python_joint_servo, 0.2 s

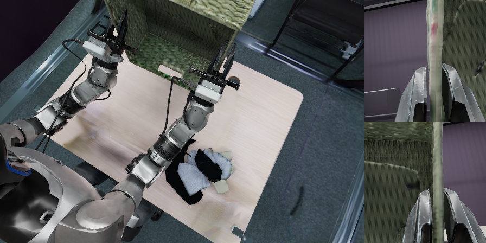R joints -50 3 -30 17 3 -22 18, 427 -184 374, 72 -1 70, 9 -99 -11, 10. L joints -45 18 -24 5 1 -10 33, 409 75 351, 75 -2 66, 9 -99 -14, 11. Camera 123 -249 762, 28 16 -94, 49 -87 0
right.servo_j([-0.874, 0.051, -0.529, 0.293, 0.061, -0.389, 0.316])
right.gripper.move(0.010)
left.servo_j([-0.777, 0.317, -0.417, 0.096, 0.026, -0.177, 0.583])
left.gripper.move(0.011)

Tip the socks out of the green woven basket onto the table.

right.servo_j([-0.925, 0.064, -0.508, 0.317, 0.021, -0.358, 0.270])
right.gripper.move(0.000)
left.servo_j([-0.791, 0.348, -0.378, 0.084, -0.017, -0.148, 0.553])
left.gripper.move(0.000)
